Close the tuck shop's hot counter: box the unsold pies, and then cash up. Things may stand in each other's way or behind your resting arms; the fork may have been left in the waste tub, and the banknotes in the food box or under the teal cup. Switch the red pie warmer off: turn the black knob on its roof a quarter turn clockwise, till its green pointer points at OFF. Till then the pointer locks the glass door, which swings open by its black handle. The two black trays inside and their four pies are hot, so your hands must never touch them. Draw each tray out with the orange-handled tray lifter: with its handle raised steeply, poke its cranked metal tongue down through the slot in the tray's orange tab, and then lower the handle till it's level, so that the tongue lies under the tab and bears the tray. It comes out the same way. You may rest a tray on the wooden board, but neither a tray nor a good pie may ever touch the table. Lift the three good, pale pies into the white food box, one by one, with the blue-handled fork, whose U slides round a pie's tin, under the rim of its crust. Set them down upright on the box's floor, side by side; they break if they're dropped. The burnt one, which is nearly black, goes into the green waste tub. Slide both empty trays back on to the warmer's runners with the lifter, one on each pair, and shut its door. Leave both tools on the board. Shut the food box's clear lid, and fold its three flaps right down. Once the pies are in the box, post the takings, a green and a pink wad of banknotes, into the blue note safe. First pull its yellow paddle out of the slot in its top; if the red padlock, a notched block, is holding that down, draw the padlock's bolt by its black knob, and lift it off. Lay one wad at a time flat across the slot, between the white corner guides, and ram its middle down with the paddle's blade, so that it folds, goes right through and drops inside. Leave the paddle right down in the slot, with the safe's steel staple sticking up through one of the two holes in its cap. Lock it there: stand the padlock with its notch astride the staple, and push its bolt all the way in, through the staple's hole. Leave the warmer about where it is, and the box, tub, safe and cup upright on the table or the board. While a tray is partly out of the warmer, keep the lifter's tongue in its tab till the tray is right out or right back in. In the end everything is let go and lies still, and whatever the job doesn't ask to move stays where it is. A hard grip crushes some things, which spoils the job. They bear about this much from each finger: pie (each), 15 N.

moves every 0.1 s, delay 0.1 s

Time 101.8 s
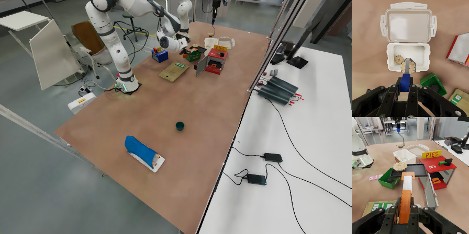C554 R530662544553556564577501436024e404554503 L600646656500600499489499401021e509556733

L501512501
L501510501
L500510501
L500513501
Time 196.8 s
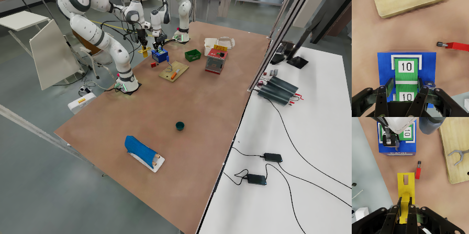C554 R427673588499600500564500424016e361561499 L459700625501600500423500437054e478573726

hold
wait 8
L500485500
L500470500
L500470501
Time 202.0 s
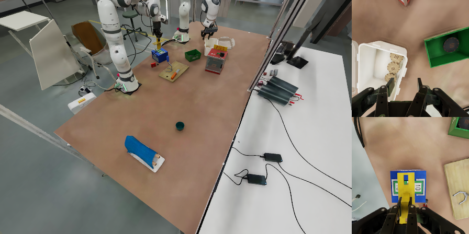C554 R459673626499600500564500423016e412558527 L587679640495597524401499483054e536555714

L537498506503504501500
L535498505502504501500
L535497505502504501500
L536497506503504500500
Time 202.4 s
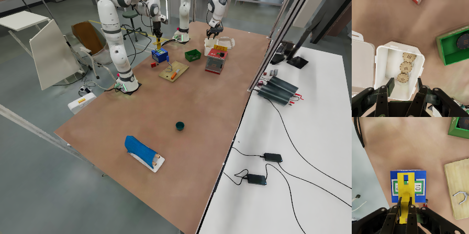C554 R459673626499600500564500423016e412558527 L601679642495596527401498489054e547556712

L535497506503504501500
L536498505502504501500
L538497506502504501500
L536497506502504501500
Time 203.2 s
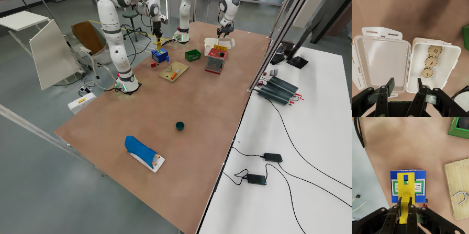C554 R459673626499600500564500423016e412558527 L630677645496594533400496500054e567563711

L536497507503504500500
L536497506503504500500
L536497506502504501500
L536497506502504501500
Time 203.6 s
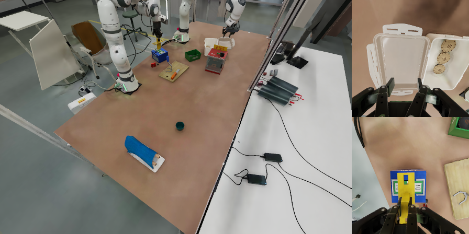C554 R459673626499600500564500423016e412558527 L644677647497594535400495505054e575568710

L534497506503503501500
L521498503502502500500
L517498503502502500496
L516497505
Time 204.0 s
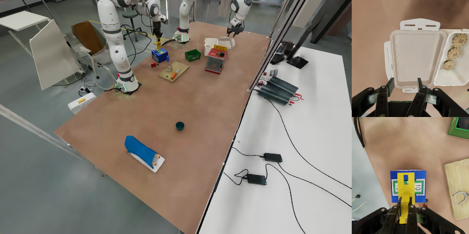C554 R459673626499600500564500423016e412558527 L653676647498593537401494509054e581573708

L519498505502502501500
L516500503
L512498503
L510497503
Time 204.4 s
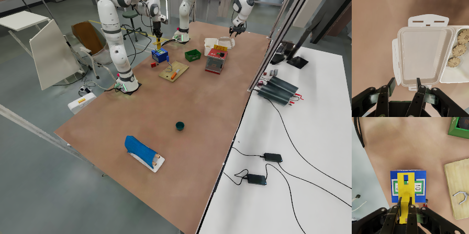C554 R459673626499600500564500423016e412558527 L659676648498592538401493511050e584576707

L509498504501501500500
L510499503
L509499503
L509498503501501500500
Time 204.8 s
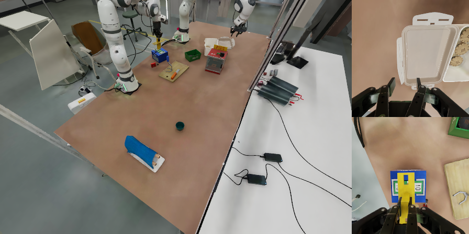C554 R459673626499600500564500423016e412558527 L662676649498592538401493512050e585577707

L506499503
L503499502
L502499502
L502498502
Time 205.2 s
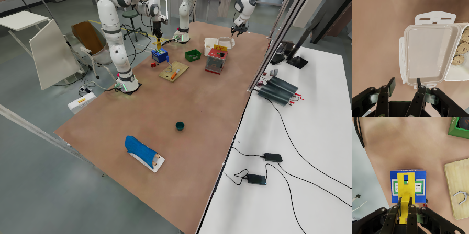C554 R459673626499600500564500423016e412558527 L663676649498592539401493513050e586578707

L502498503
L502498503
L501499502
hold
hold
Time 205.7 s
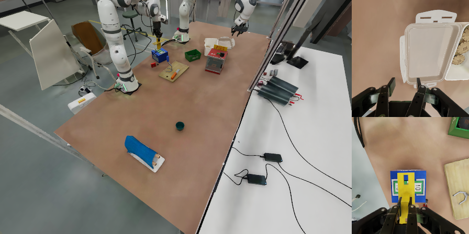C554 R459673626499600500564500423016e412558527 L663676649498592539401493512050e586578706

hold
R500507500 L500512500
R500513500 L501525499
R501517501 L501534498
R502516502 L502531498
R501514502 L501521499
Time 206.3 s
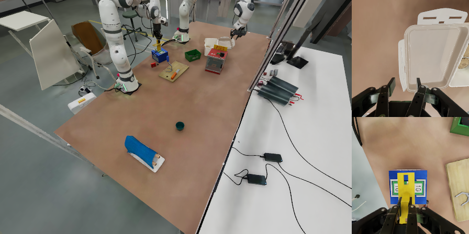C554 R459678626499600500564501424016e414559528 L663687649498592539401492513050e588581706

R501514502 L501516499
R501515502 L500510499
R501515501 L501504499
R500519502 L500500499500500499460
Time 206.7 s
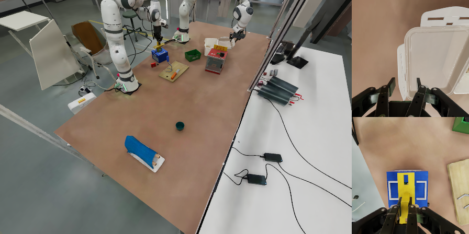C554 R459683626499600500564501424016e417560529 L663691649498592539401493513050e590583705

R500521501 L500500499500500499460
R501521502 L500500499500500500460
R502517501 L500500500500500500463
R501513502 L500500500500500500472
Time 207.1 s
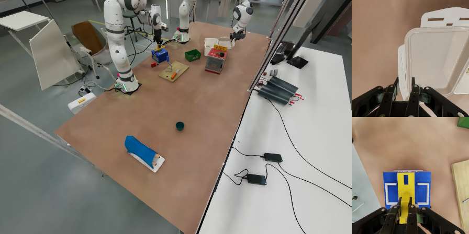C554 R459691626499600500564501424016e421562531 L664691649499592539401493513019e589582705

R500511502 L499501500500500500481
R500509502 L500500500500500500490
R501509501
R502507501
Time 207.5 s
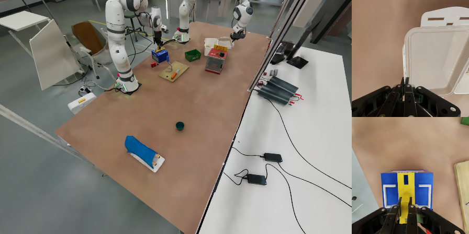C554 R459694626499600500564501424016e423563532 L663691649499592540401493513004e589582705

R501508501
R500509501
R500507501
R501504502
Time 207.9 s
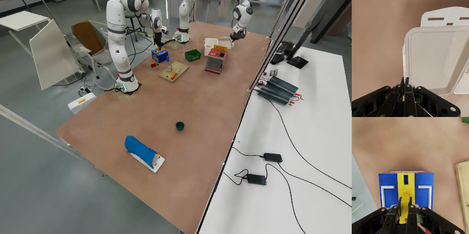C554 R459697626499600500564501424016e424564533 L663691649499592540401493513004e589582705

R501501502
hold
hold
hold
hold
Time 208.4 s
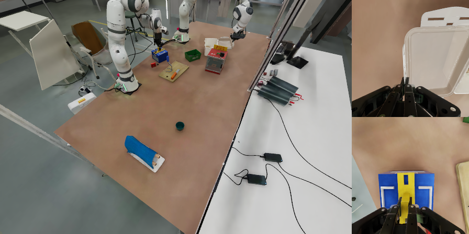C554 R459697626499600500564500423016e425564533 L663691649499592540401493513004e589582705

hold
hold
hold
hold
R500500500500501500528 L497486500499500497497
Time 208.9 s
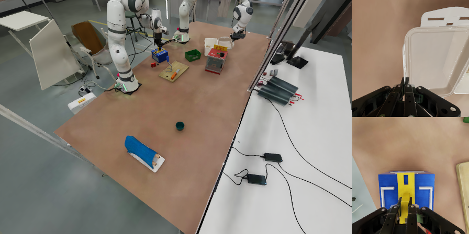C554 R459697626499600500564500423016e425565533 L663691649499592540401493513004e588581706

R500500500500501500528 L494471500499500494497
R500500500500500500528 L493470501499500494497
R500500500500500500519 L488473502500500494497
R500500500500500500511 L486478503499500494497
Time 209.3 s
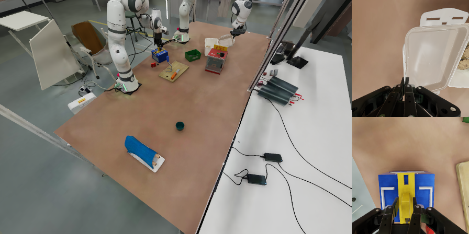C554 R459697626499600500564500423043e425564533 L661680649506592538401501513004e581574708

L486478503499500495497
R500478500 L480473503500500495497
R500457500 L477475503499500494497
R495457488 L471473504499500492497
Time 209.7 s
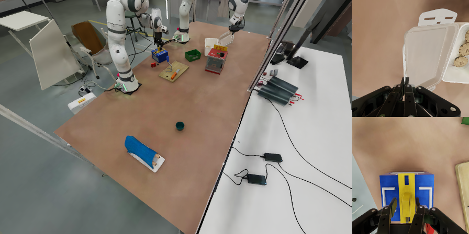C554 R460689627500600500564501423045e421563531 L655669649515592537401511513004e570566711

R489476478499502500500 L467474505499500492497
R492498480 L478486504499500495497
R493502480501502500500 L478490504499500495497
R490503477 L473489504499499495497
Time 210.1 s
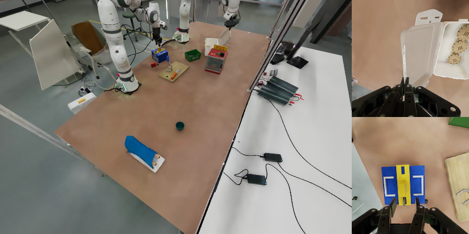C554 R457683620500600500562500421045e410558526 L645660651524590536403520513004e554558713

R492504479500501500500 L475490504499500496497
R491504480500502500500 L473492504499500496497
R490505477500503501500 L475494504499500495497
R489507468500503500500 L465494505499499493497
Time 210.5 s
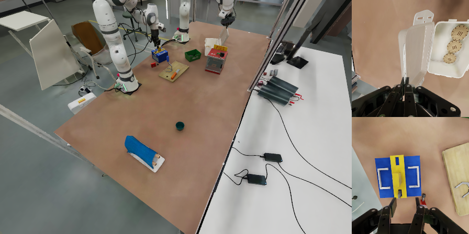C554 R453686611498600499559500420045e402556523 L635656652530589535405528513004e540555715

R488505468501503499500 L460495505499500493497
R487506470501503499500 L464500505499500493497
R488507470501503500500 L466504506499500493497
R488507470500503500500 L465507505499500493497
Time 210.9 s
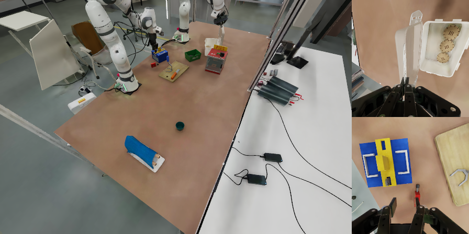C554 R448688598500600500556500417045e391555519 L620655654540585534408538512004e522554719

R488506470500503500500 L465508505499500493497
R491512474 L467511505499500494497
R491519477501502499500 L467514504499500494497
R495528488 L469518504499499493497
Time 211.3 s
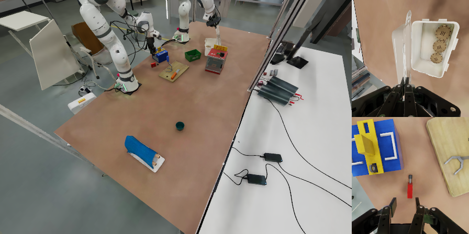C554 R443693588500600500553500415045e385555516 L607659656548581533412546512004e509557722

R499531496 L471520504499499493497
R501520502 L473523503499500493497
R502507500 L476524503498500493497
R501496499 L477526503498500493497e494502503
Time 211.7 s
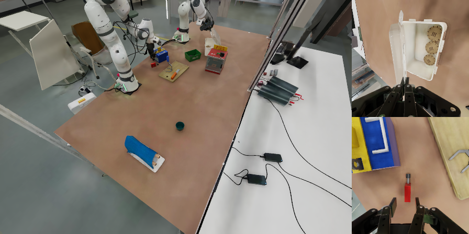C554 R443701587500600501553501415045e391555519 L595668657556577532417555511004e502559724

R498498498 L479527502499500493497e499500499
R499501498 L483530502499500493497
L487531501499500493497
L494520501499500496497
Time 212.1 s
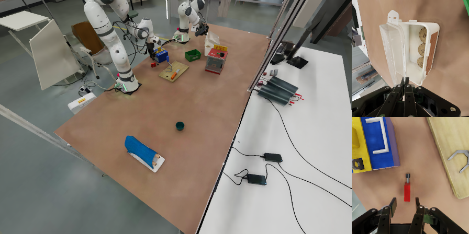C554 R443701587500600500553500415045e390555519 L588680659563571531424564510004e501559722

L496517500500500497497
L497516500500500497497
L495519500500500497497
L497515500499500497497
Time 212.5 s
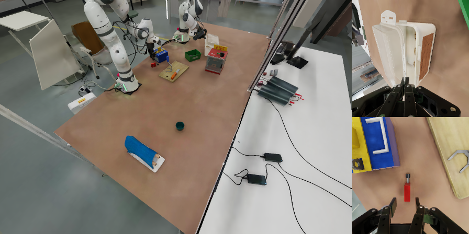C554 R443701587500600500553500415045e390555519 L586687659566568531426567510004e503559717

L499511500
L498511500500500498497e514497491
L499509500e515497492
L500507500
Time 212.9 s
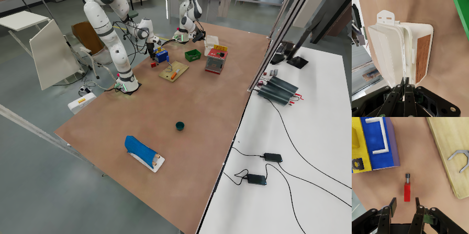C554 R443701587500600500553500415045e390555519 L586691659568566530428569509004e506559713

L500506500500500499497
L500506501
L499507501499500498497
L499506501
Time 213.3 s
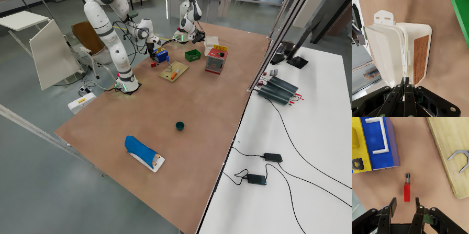C554 R443701587500600500553500415045e390555519 L586693659569565530430570509004e509558710

L499503501e506499497
L500502501e506499499
hold
hold
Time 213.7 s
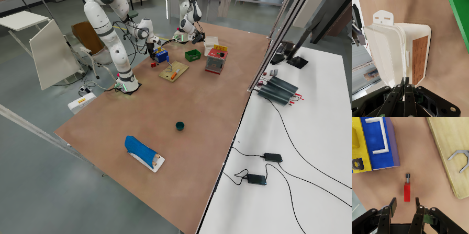C554 R443701587500600500553500415045e390555519 L585694659569565530430571509004e510558709

hold
hold
R500513500500501500500 L497501500500500499514
R499527500500503500500 L495502499500500500509
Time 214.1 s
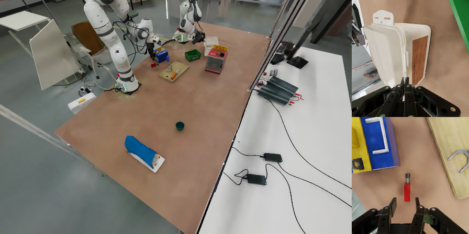C554 R443702586500600500552500415045e394555520 L585694659570565530430571508005e510558709

R499536500 L493503499501500500519
R501533501 L493503499501500500510
R502525501 L492503498500500500520
R501522502 L492503498500500500511
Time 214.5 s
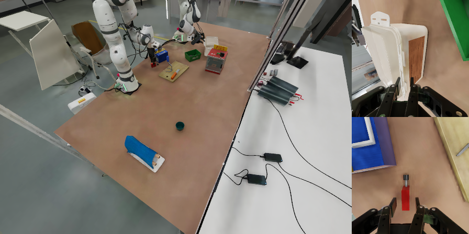C554 R442715586500600500550500414045e408557524 L582695658570565530430571509025e510559708

R501513502 L491505500500499501511
R501505501 L489508501
R500499501500501500460 L492513501
R499499500499501500460 L496517500
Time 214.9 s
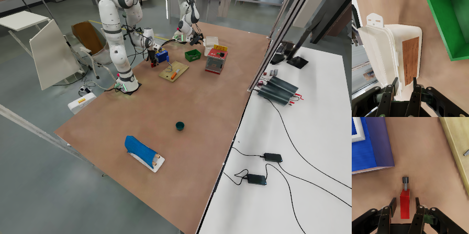C554 R443718587500600501550500413042e415559526 L579698658570565530430571509035e508560706

R499500500499500500460 L504517499
R500500500499500500468 L507514498
R501500500500500500477 L509509498
R501500499500500500481 L510505498
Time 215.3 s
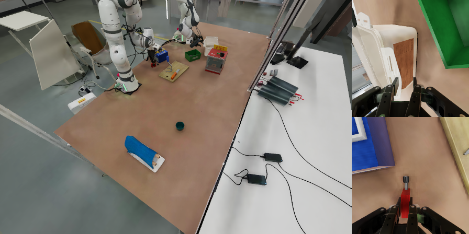C554 R443718587500600500550500413019e413558525 L581703658570565530430571508035e505563701

R500486500500500500481 L507502499
R500475500500500500481 L502500499
R499470499
R496484499
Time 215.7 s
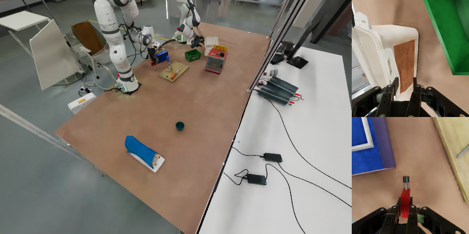C554 R443710587501600500550499413019e405556524 L583704658569565530430571508035e504564699

R498490500
R501490500
R500486501
R498487500
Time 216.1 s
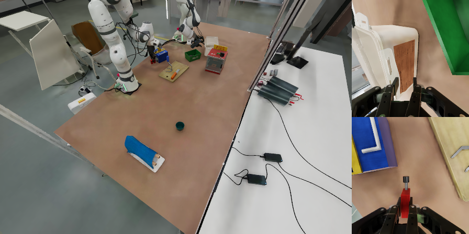C554 R443705586500600500550500413019e396555522 L583704658569565530430571509035e504564699

R498492500
R500493500
R500493500
R499492501
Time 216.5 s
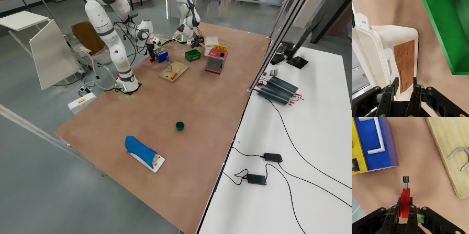C554 R443703586500600500550500413019e390555520 L583704658569565530430571509035e504564699

R499492500
R499495501 Le505499499
R499498500 Le505499499
hold
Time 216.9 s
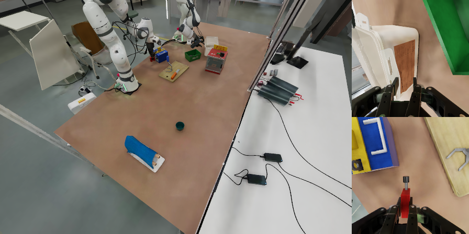C554 R443700586500600500550500413019e388555519 L583703658570565530430571509035e504564699

hold
hold
hold
hold
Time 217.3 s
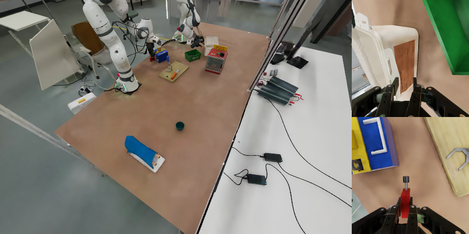C554 R443700586500600500550500413019e388555519 L583704658570565530430571509035e505563699

hold
hold
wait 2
R501485502500503500490 L492501501
R501470504500505500490 L484502502
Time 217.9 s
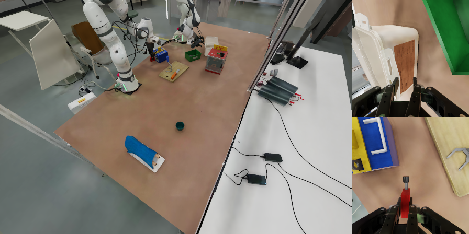C554 R443700587500600500549500413019e385555518 L582704658569565530430571509035e505563700

R500465504500504500490 L482502502
R498481505500507500490 L489487502
R502497507500511500490 L496471502
R504500510499512500490 L496462502
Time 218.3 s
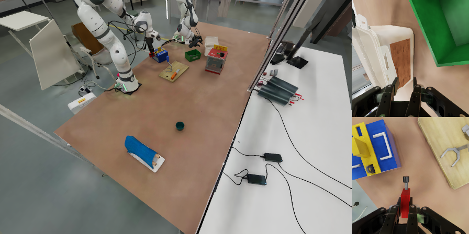C554 R443690589500600501539501408019e378556515 L577699658570565530431571509035e507561705

R504497513499514500490 L502465497500501503500
R503497513499516500490 L507464488498503503500e468500536
R502499509500511500490 L505470488498503503500e463503529
R503499509500511500490 L510486484497503507491
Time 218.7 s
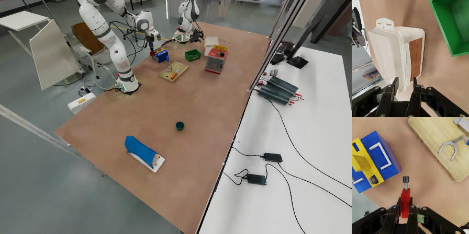C554 R444689594499600500520501402019e381556518 L579685654569567527428569509035e514556716

R504498511500516499490 L516503482497503510491
R503498516499518499490 L524502473496504512488
R503498516499518500490 L523497473496505509495
R504498515499518500490 L517498473496505509491
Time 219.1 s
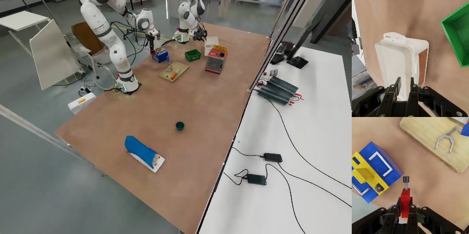C554 R445688599500600501495501400019e384556520 L586686645560577521420559511020e517555716

R505497515499518500490 L520497474496505509495
R503498515499518499490 L522498473496504510489
R503498515500518499490 L521498473496504510494
R504498514500518500490 L519498473496505510489
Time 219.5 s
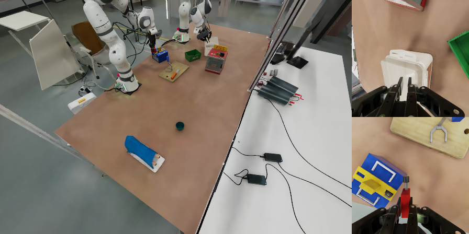C554 R446687605500600500469500405019e389556522 L594685634550586513413548513009e528555714

R504498515500518500490 L520497473496505509495
R504498516499518500490 L516505475497504508493
R503498515499518499490 L514511476497503507500
R503497516499518500490 L507522483498502504500
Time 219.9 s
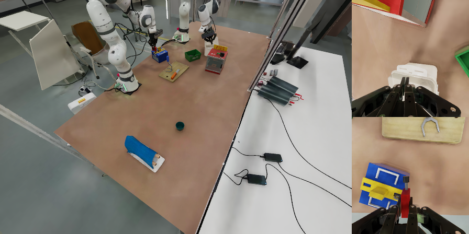C554 R448686611500600500444500417019e395556524 L601686624540591507409538516000e542556711

R504497514500516500490 L504525489
R503498509500510500490 L498518494
R502499509500511499490 L499513496
R501498511499514499490 L502511499
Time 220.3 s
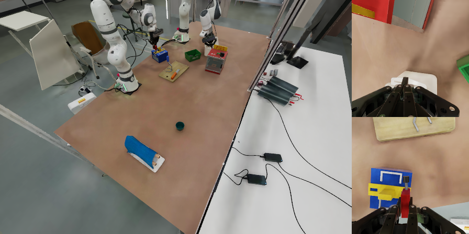C554 R449685615500600500429500430019e401556524 L602694621539592506409538516000e556560708

R502498511500510500490 L499513499
R503499504500504500490 L500510502
L501505503
L500505505
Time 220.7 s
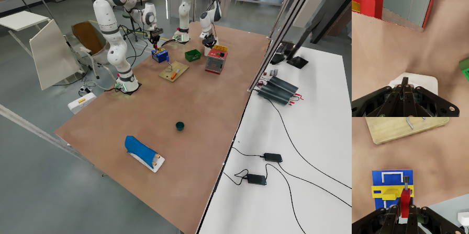C554 R449684617499600500423500436019e405556524 L602699622539592506409538516000e559561707

L499504504
L500502504
L500501505
L501501507
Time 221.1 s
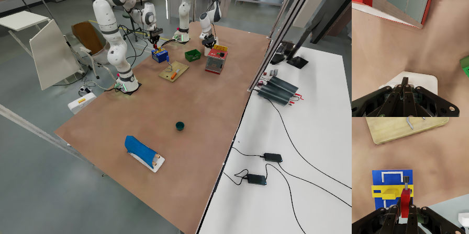C554 R449684617500600500423500436019e404556524 L602700624539592506409538516000e559561707

L501500507
L500501506
L500500503
hold
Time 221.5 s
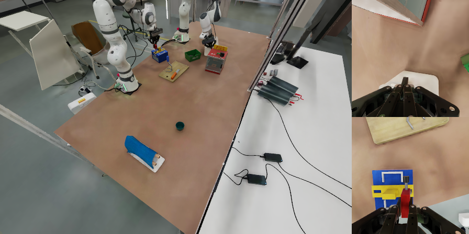C554 R449684617500600500423500436019e404556524 L602700626539592506409538516000e558560708

hold
hold
hold
hold
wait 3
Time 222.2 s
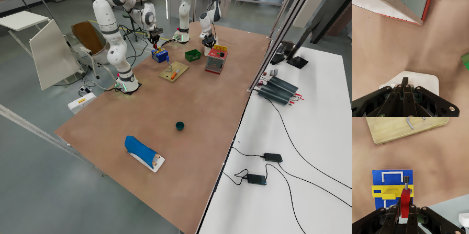C554 R449684617500600500423500436019e405556524 L603700626539592506409538516000e557560708

R500505498 L498490491
R500510497500501501490 L497480482
R499514498 L499467487500500501500
R500513501 L500464501500500503500
R501512501 L502465511499501504500
